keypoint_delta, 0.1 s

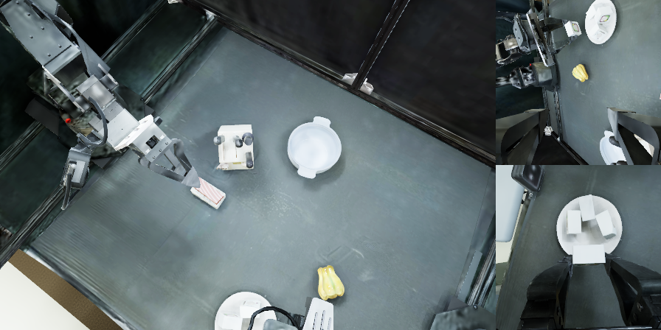R 46 628 -97, -56 83 6, 28 11 95, 36. L -92 457 145, 59 60 -54, -45 80 40, 59. Camera 706, 0 94 35, 100 0 0

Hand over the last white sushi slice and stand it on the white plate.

R498502500503500509498498489 L501505499495506504499500498
